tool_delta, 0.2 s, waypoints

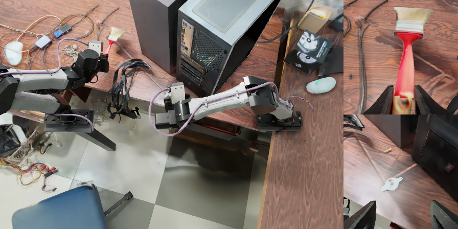R 13 881 362, -12 61 79, 99 -2 16, 55. L -315 880 564, 18 53 83, 98 -3 -19, 20. Camera 979, -1 95 30, 100 1 0

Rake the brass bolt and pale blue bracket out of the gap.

R483482547492493507501 L508506550492508505480
